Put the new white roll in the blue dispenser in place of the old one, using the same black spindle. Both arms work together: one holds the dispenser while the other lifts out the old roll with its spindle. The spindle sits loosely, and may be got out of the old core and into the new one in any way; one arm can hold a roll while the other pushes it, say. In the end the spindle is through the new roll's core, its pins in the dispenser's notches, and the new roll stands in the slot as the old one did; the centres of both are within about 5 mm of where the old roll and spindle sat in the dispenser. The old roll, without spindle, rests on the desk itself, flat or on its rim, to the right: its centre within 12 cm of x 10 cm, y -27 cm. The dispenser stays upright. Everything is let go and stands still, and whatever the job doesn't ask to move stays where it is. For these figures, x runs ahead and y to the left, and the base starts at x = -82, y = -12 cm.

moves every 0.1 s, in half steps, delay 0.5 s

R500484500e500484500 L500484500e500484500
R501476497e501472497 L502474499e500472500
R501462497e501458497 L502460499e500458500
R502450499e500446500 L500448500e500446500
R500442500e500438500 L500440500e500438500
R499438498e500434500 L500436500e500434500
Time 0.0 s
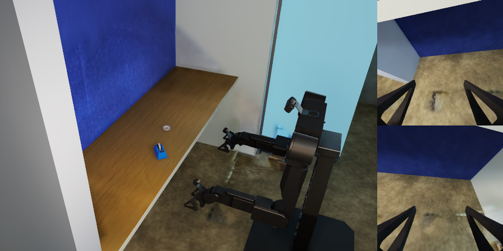C534 R549836693428556542540485590099e658809652 L496832566418552525537515591099e603809515

R499444498e501442497 L500442500e500442500
R499450498e501448497 L498446501e500448500
R499460498e501454497 L500456500e500454500
R501466497e500460500 L500462500e500460500
R502470499e502466499 L502468499e500466500
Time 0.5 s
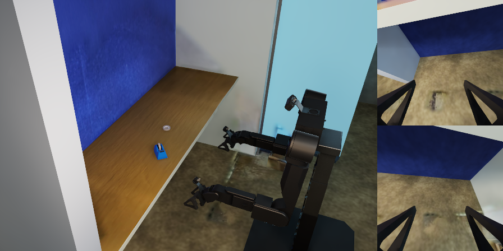C534 R549832693429556542541485590099e658806652 L496829566419553524537515591099e603806515

R501476497e502472499 L502474499e500472500
R501482497e499478498 L500482500e500478500
R501488497 L500486500
R499492498 L500490500
R499496498 L500492500
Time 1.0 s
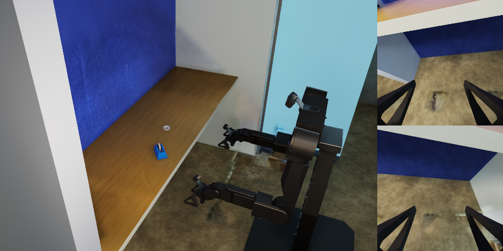C534 R549828693428556542540485590099e658803652 L496825566418552525537515591099e603802515

L500492500
L500492500
L500494500
L499496498
hold
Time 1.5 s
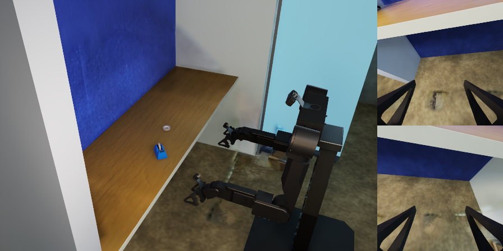C534 R549826693428556542540485590099e658801652 L496824566418553524537515591099e603800515

hold
R500456485495492493460 L524466522506510500485
R500416470490482487460 L550434547512520502485
R495372472497478493460 L564410556514522507493
R491366478498480494471 L568416554515522505500
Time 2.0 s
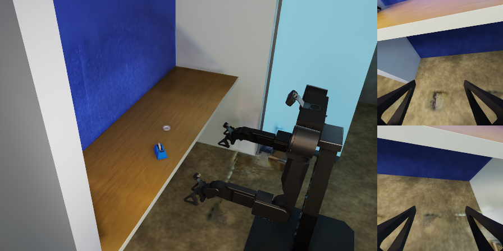C534 R549826693428556542540485590099e659800653 L496823566418552525537516591099e604800515

R485366474496478495487 L567416557516522502500
R489370472495478493500 L565414558515524505500
R492374475497480493500 L569422562513524505500
R491376473497480493500 L572434565510522504500
R490392476496482495500 L568452565510520502500
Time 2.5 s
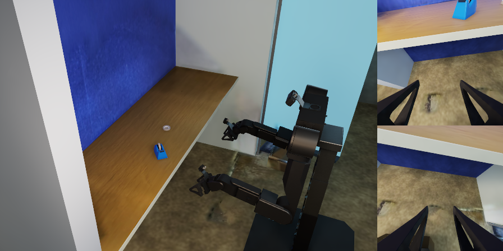C534 R551811685432569526526490596039e657799658 L507809576423549541550507586084e607800513

R491406484498486496500e474422621 L561464564509518501500
R496422484497486493500e496378673 L556474557506516500500
R506452510514490492500 L537486537504508500500
R495460498507496495500 L539484536504508500500
R488474466493496488500e465414568 L547484546502512499500
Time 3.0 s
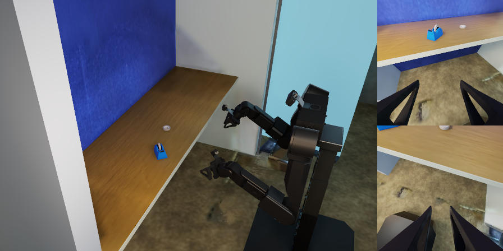C534 R550784676437578507507497600036e647791671 L522791590432542560566502575084e609801513

R485456480501496487500e456380587 L556474557504516500500
R490456508509500496500 L538482539504510500500
R485484491503504492500 L534480536503510501500
R482508477498510484500e449434523 L543480545503512501500
R469492478499510483500e431408527 L552468558505514502500
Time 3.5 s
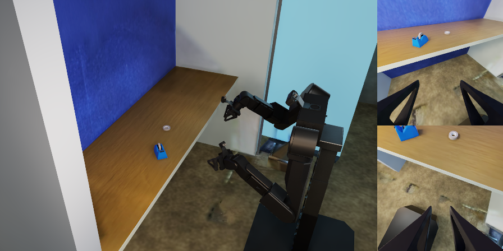C534 R549774669445583496500505600036e641773693 L532786601438540568574501567084e611802517

R478486505505510491500 L534476540505510502500
R476500499500514485500 L513484516
R468510485496522474500e422410500 L499494503
R450494478500522474500e397388491 L499496503
R443486472499522477500 L496496502
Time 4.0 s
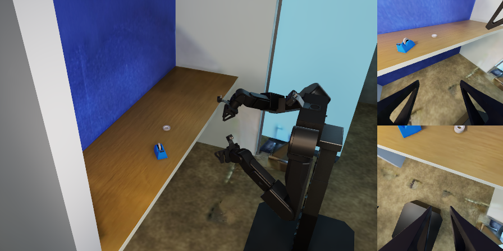C534 R546769666453588499506505600036e630753704 L543782612446539575581501558084e611802521

R450502469497522473500 L498496501
R450504473497524473500 L498496501
R452496479499524477500 L499496503
R457494485499520483500 L499496503e492498497
R465496489500516485500 L499496503e490498496
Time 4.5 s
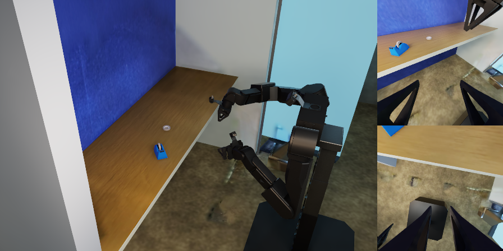C534 R539769661471596501524506597036e613733704 L545781613448538576583501556084e612803523

R477498497501510491500e470462476
R477492497502508495500
R480490498501510493500
R476494490499510492500
R478494488499508492500e473464472
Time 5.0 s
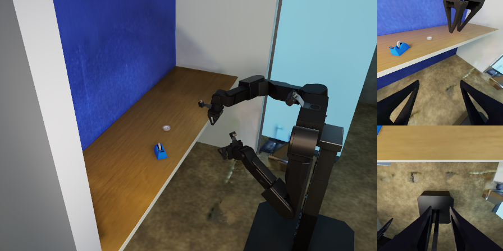C534 R531771654492600500541503591036e596720694 L545781614448537577583500556084e612803523

R479494491500508494500e476458473
R474486500506508498500
R481490497500508496500
R488496496
R491494499e494480492
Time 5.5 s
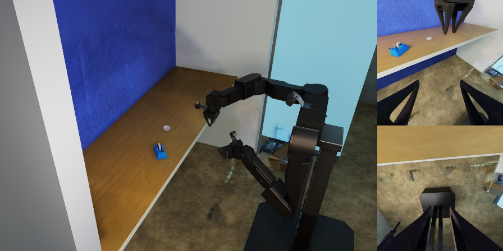C534 R529772651501600497547502588036e590715689 L545780614447537577583501556084e611803523

R494494500e495480493
R491488504
R492490501
R494494496
R495494498
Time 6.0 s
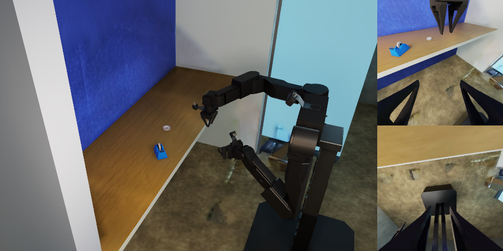C534 R527771651504600496551501586036e587710685 L545780614447537576583501556084e611803523

R497496499
hold
hold
hold
B502504497
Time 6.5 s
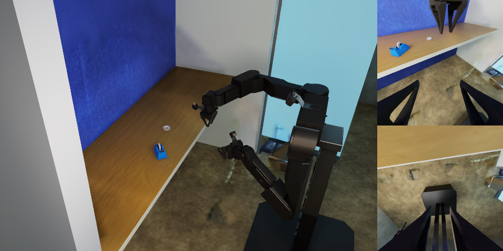C534 R526770651503600498551500586036e587709685 L545780614447537576583501556084e611803523

B504509495
B507513493
B509517494
B510518493
B510518493
B510518493
B510518493
B510519493
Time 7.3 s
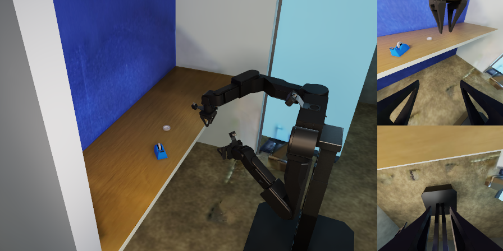C534 R524770650503600498551500586036e586708684 L544780613448537577583501556084e609803522

B510519493
B510519493
B511519493
B511519493
B511518493
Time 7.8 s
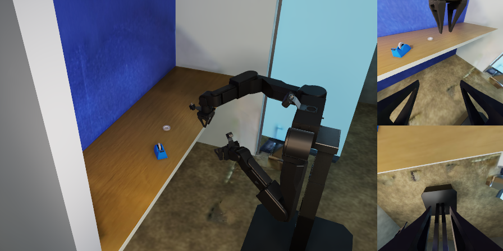C534 R521770649503600498553500585036e583708681 L540780611449537578584501554084e603803519

B510518493
B510518493
B510519493
B510519493
B510519493
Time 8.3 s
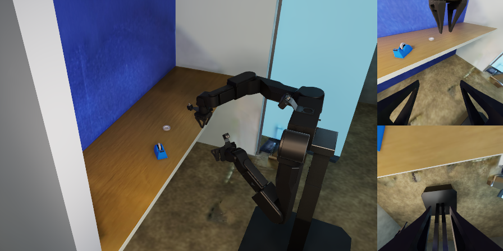C534 R517770647503600498554500584036e580708678 L535780609451537579585501553084e597803516

B510519493
B510518493
B510518493
B510518493
B510519493
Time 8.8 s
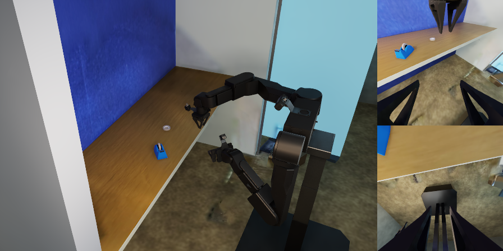C534 R514770646503600498556500583036e577708676 L531780608452537579586501551084e592803513

B510519493
B510519494
B510519494
B510518493
B510518493
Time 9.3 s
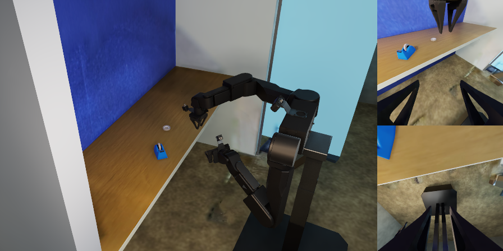C534 R511770644503600498557500582036e574708673 L527780606453537580587501550084e586803510

B510518493
B510519493
B510519493
B510519493
B510519493
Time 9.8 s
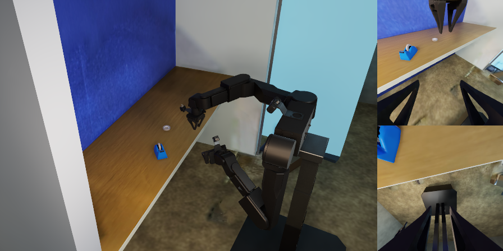C534 R507770643503600498559500581036e571708671 L523780604455537581588501548084e580803507

B510519493
B510518493
B510518493
B510518493
B510519493
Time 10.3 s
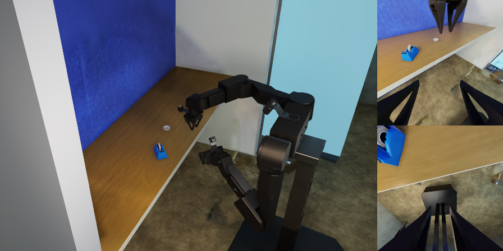C534 R504770642503600498560500580036e568708668 L519780603456537582588501547084e574803505

B510519493
B510519493
B511519493
B510519493
B510519493
